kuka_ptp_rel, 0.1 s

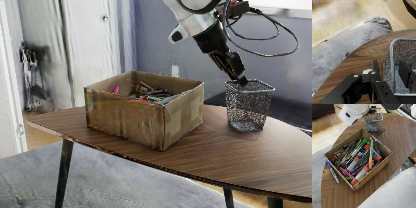R joints -5 18 6 -95 -23 86 -45, 521 -101 109, -45 -37 -81, -75 66 11, 34. Camera 179 780 381, 53 -78 -35, -83 -56 0

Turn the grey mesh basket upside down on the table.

PTP_REL {A1 0.01, A2 -0.04, A3 -0.01, A4 -0.06, A5 0.00, A6 -0.02, A7 0.00}
GRIP(34.9)
